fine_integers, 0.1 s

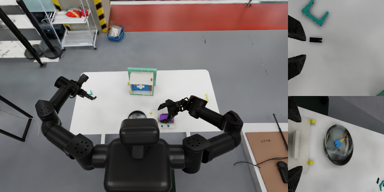R 365 -119 66, -8 73 -68, 99 10 0, 88. L 521 416 70, 18 -28 -94, -57 -81 13, 31. Camera -122 -30 1256, 49 1 -87, 1 -100 -1
36505,-11926,6560,-16336,-18119,-7093,8821,52104,41602,6997,27719,-8474,3776,3116

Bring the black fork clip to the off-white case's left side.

36465,-12849,6340,-16708,-18026,-7055,8814,52108,42446,6805,28095,-8962,3802,3188
